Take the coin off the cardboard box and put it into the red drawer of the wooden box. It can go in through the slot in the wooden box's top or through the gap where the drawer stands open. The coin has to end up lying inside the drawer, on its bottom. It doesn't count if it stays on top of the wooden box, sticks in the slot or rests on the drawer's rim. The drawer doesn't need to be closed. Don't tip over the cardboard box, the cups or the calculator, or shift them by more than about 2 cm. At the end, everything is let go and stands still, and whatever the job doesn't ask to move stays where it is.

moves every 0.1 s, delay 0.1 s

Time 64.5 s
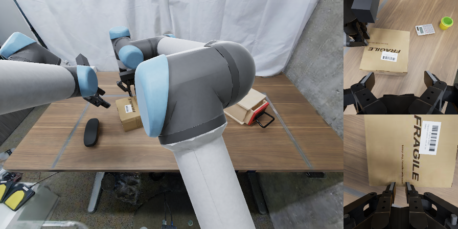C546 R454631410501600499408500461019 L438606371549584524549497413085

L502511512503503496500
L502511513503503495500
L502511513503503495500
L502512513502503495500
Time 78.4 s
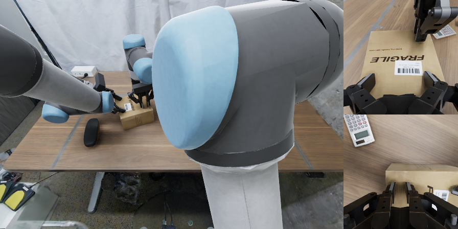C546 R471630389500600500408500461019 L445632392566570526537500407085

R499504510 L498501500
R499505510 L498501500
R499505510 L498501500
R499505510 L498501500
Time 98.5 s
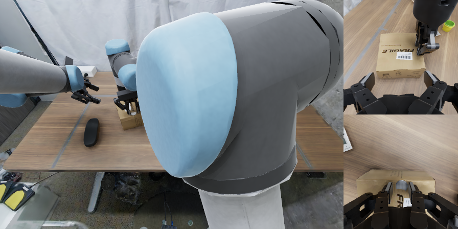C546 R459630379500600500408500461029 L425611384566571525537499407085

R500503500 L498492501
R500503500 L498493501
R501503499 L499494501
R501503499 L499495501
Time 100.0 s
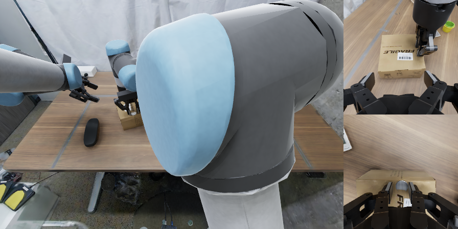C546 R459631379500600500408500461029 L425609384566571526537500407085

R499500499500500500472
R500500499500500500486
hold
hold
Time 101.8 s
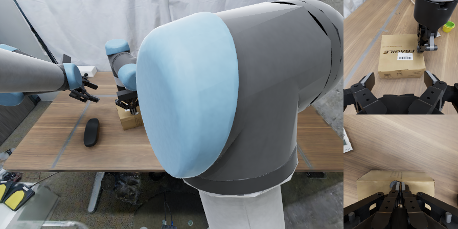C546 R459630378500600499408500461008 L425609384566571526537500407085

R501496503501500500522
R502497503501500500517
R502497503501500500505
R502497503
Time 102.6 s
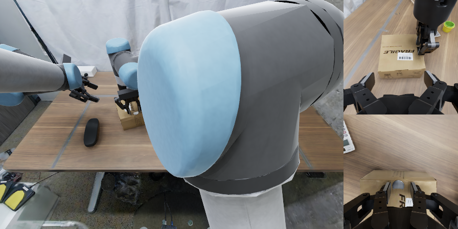C546 R460630379501600500408500461035 L425609384566571526537500407085

R503498502
R501497503
R500497503
R500497502
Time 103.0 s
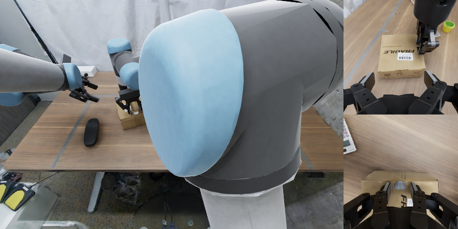C546 R461630379501600500408500461035 L425609384566571526537500407085

R500498502
R500498502
hold
hold
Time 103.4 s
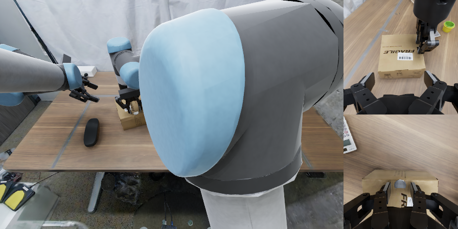C546 R461629379500600500408500461035 L425609384566571526537500407085

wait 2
R500502500
R500503500
R501504499
R501505499
R501505499
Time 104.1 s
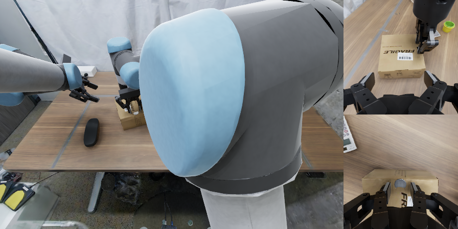C546 R461629380500600500408500461035 L425609384566571526537500407085

R500504500
R500505499
R500506499
R500507499
R500507499
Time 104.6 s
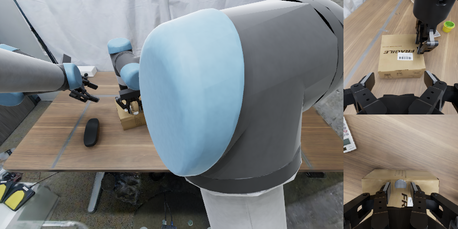C546 R461630380500600501408500461035 L425609384566571526537500407085

R501508499
R501508499
R500508499
R500506498
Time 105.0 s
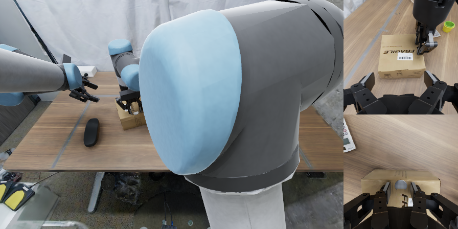C546 R461631380500600501408500461035 L425609384566571526537500407085

R500505498
R500505498
R500504499
R500503499
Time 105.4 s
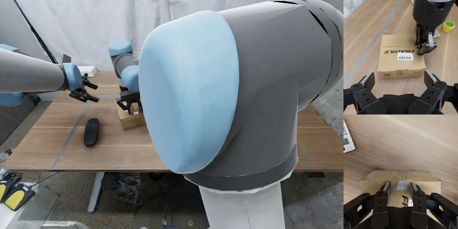C546 R461632380500600500408500461035 L425609384566571526537500407085

R500502499
R500502499
R500502499
hold
R500502499
R500502499
R500502499
R500502499
R500502499
R500500499
R500499499
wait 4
R500498500
hold
hold
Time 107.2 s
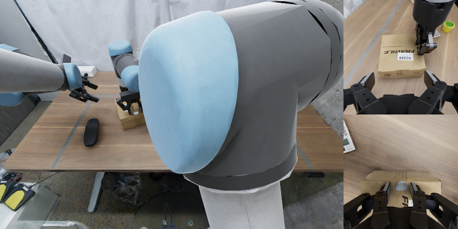C546 R461632379500600500408500461035 L425609384566571526537500407085

hold
hold
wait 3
R499499500500500500465
R499499500500500500465
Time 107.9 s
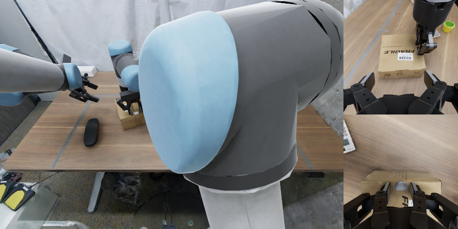C546 R461632379500600500408500461034 L425609384566571526537500407085

R500499500500500500466
R500500500500500500479
R500500500500500500479
R500500500500500500479
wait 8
R500494500
R500488500
R500483500
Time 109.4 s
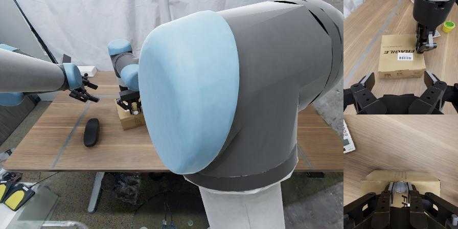C546 R461630379500600500408500461022 L425609384566571526537500407085

R500482500
R500482500
R500482501
R500482501
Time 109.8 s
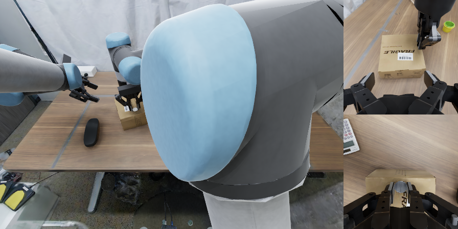C546 R461625379501600500408500461022 L425609384566571526537500407085

R500484501
R500490501
R500495501
hold
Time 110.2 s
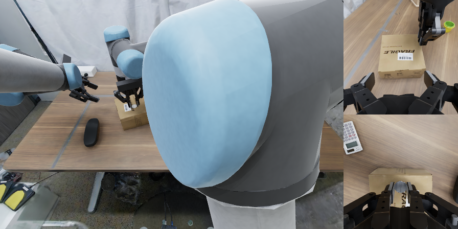C546 R461620379501600500408500461022 L425609384566571526537500407085

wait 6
R502501501500501501490
R507502505500505502490
R515504511499512504490
R524505517498519507490
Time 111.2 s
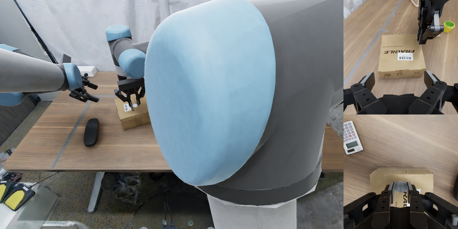C546 R462620381499600500407499464022 L425609384566571526537500407085

R533507522497525509490
R542507526497529511490
R549507529497534512490
R556507530496538514490
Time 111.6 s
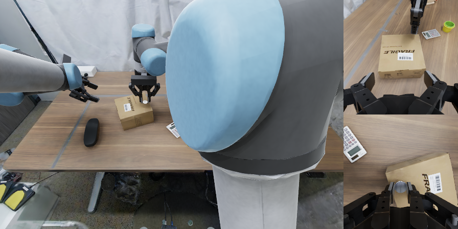C546 R474622389487599498401487495022 L425608384566571526537500407085

R562506531495542516490
R568504531494544518490
R573501529493546519490
R578499527493547520490
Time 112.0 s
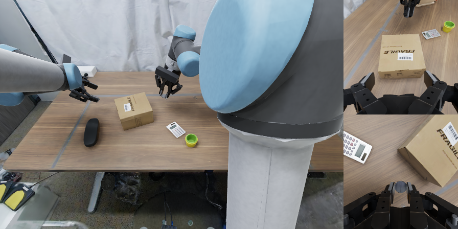C546 R496624402468595503416470545022 L425608384566571526537500407085

R581497523492547522490
R584495519492547523490
R585492514492545524490
R586489509492544525490
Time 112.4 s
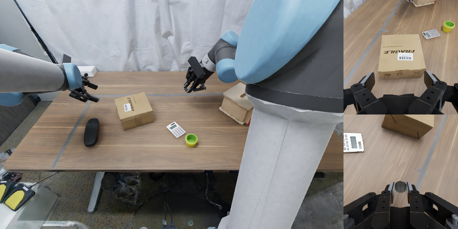C546 R525622411449584518465461585022 L425608384566571526537500407085

R584487504493542526490
R581485498494539526490
R578484494494536525490
R573483490495533525490
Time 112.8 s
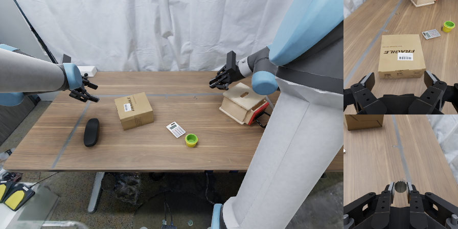C546 R555617414440569540524468592022 L425608384566571526537500407085

R567484487496530524490
R559485484497526522490
R551486484498521520490
R543487484498518517490
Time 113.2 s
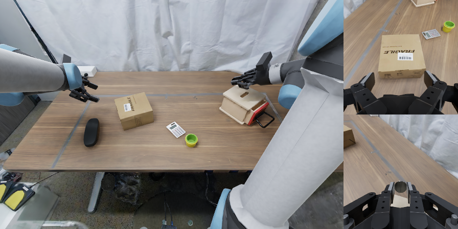C546 R579611410440555558562486577022 L425608384566571526537500407085

R534490486499514514490
R525493489499511510490
R515496493500506507490
R506498497500503503490
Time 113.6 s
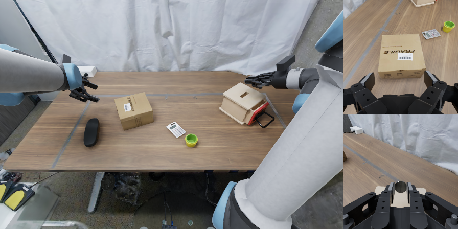C546 R591607407442547567575498566022 L425608384566571526537500407085

hold
R499502499
R498502499
R498502499
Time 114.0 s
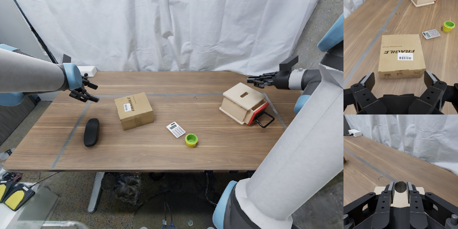C546 R592606406443545568577500564022 L425608384566571526537500407085

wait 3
R500504500
R500507500
R500509500
R500509500
